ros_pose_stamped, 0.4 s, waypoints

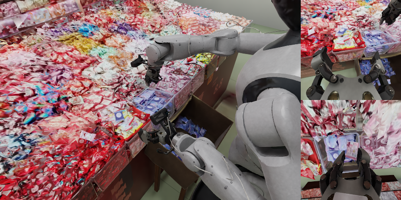R 560 -26 205, 26 -8 -96, -6 -100 6, 36. L 358 232 242, 95 -17 -26, -18 -98 1, 121. Camera 41 650 882, 44 -58 -69, -79 -61 0
right_pose: {position: {x: 0.5602, y: -0.0257, z: 0.2050}, orientation: {x: 0.990, y: -0.025, z: 0.133, w: 0.035}}
right_gripper: {position: 0.0358}
left_pose: {position: {x: 0.3582, y: 0.2316, z: 0.2419}, orientation: {x: 0.789, y: -0.068, z: 0.607, w: 0.058}}
left_gripper: {position: 0.1206}

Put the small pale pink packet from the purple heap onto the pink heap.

right_pose: {position: {x: 0.5531, y: -0.1210, z: 0.2222}, orientation: {x: 0.992, y: -0.008, z: 0.128, w: 0.011}}
right_gripper: {position: 0.0000}
